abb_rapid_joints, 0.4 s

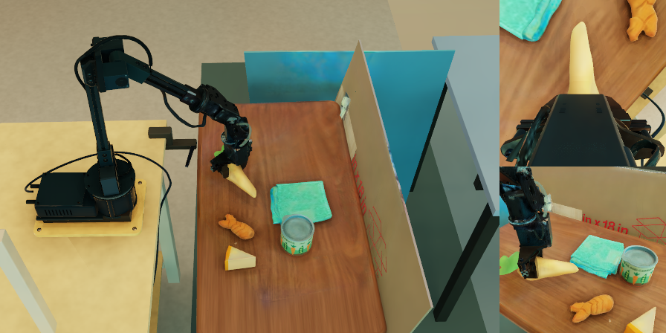R joints 12 2 39 0 48 67, 242 55 54, 1 0 -100, -82 -57 0, 31. Camera 258 -759 1016, 2 65 -76, 100 -3 0
MoveAbsJ [11.7,1.6,39.2,-0.2,48.2,67.2], vmax, fine, tool0;
g_MoveTo 30.7;

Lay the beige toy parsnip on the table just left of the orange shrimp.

MoveAbsJ [8.8,6.3,42.4,0.6,40.9,64.4], vmax, fine, tool0;
g_MoveTo 15.6;
